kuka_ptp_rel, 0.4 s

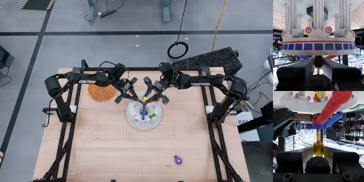R joints -27 98 55 21 -64 -20, 49 -25 221, -62 77 -17, -78 -63 0, 20. L joints 31 104 57 6 59 39, 81 29 152, -54 -76 -36, 82 -58 1, 13. Camera -265 1 1040, 41 3 -91, 1 -100 -2

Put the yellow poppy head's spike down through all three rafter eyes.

R: PTP_REL {A1 -0.06, A2 1.03, A3 -1.21, A4 2.23, A5 -0.07, A6 -0.06}
R: GRIP(0.0)
L: GRIP(0.0)
